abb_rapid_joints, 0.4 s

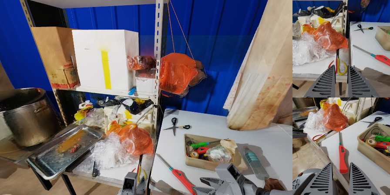R joints -101 -26 27 -157 12 -60 36, 336 -223 91, 57 37 -73, 54 -84 0, 53. L joints 99 3 29 -146 12 44 12, 377 47 70, 80 -14 -58, -17 -99 1, 37. Base. Camera 44 22 662, 90 -3 -44, -2 -100 1
T_ROB_R: MoveAbsJ [-101.3,-25.9,27.1,-156.7,12.0,-59.7,36.0], vmax, fine, tool0;
T_ROB_R: g_MoveTo 53.4;
T_ROB_L: MoveAbsJ [99.0,3.3,28.6,-146.2,12.3,44.1,11.9], vmax, fine, tool0;
T_ROB_L: g_MoveTo 37.2;
Set_base [0.0,0.0,0.0];

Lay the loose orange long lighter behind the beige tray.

T_ROB_R: g_MoveTo 53.6;
T_ROB_L: g_MoveTo 37.9;
Set_base [20.3,1.1,0.6];
